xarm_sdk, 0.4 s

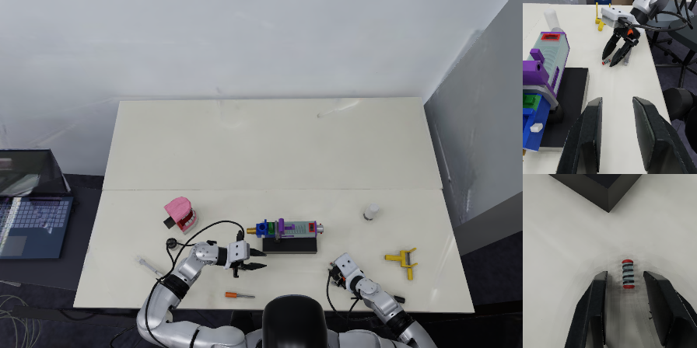R 233 -162 11, 57 42 -70, 59 -81 0, 28. L 228 62 149, -3 -92 -38, -100 2 3, 23. Camera -9 57 1138, 45 0 -89, -2 -100 -1
right.set_servo_cartesian([233.4, -161.5, 10.7, -179.7, -45.5, 36.1])
right.set_gripper_position(289)
left.set_servo_cartesian([227.6, 61.9, 149.0, 175.7, -67.6, -87.1])
left.set_gripper_position(240)

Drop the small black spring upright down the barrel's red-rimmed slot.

right.set_servo_cartesian([234.6, -162.1, 10.9, -180.2, -45.1, 36.5])
right.set_gripper_position(0)
left.set_servo_cartesian([227.4, 61.7, 149.1, 175.8, -67.7, -87.3])
left.set_gripper_position(236)
